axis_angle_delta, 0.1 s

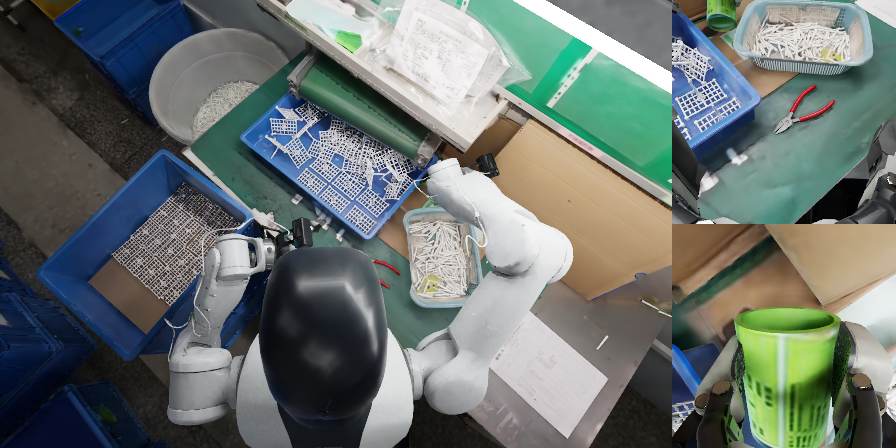R 510 -416 87, 32 -41 -85, -93 -30 -21, 62. L 299 -17 216, 13 -95 -28, -99 -13 0, 120. Camera 69 -35 1124, 31 0 -95, -4 -100 -2

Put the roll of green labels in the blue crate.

right position: -0.6 -0.3 2.4; rotation: -0.60 -0.75 0.25 2.1; gripper: 5.0
left position: 0.0 0.0 0.0
